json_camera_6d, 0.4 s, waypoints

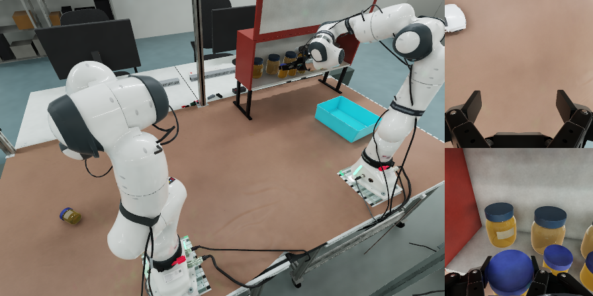R 367 -490 1397, -59 -16 79, 77 -41 49, 55. L -372 35 1037, 52 44 73, 84 -45 -32, 88. Camera 950, 1 -73 -69
{"right": {"position": [0.367, -0.490, 1.397], "rotation": [-0.244, -0.899, -0.364, 0.768, -0.408, 0.493], "gripper": 0.055}, "left": {"position": [-0.372, 0.035, 1.037], "rotation": [-0.190, -0.775, 0.603, 0.836, -0.450, -0.315], "gripper": 0.088}}

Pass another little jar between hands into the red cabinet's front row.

{"right": {"position": [0.317, -0.517, 1.468], "rotation": [-0.290, -0.895, -0.338, 0.781, -0.426, 0.457], "gripper": 0.015}, "left": {"position": [-0.493, 0.120, 0.997], "rotation": [-0.508, -0.494, 0.706, 0.774, -0.621, 0.122], "gripper": 0.088}}
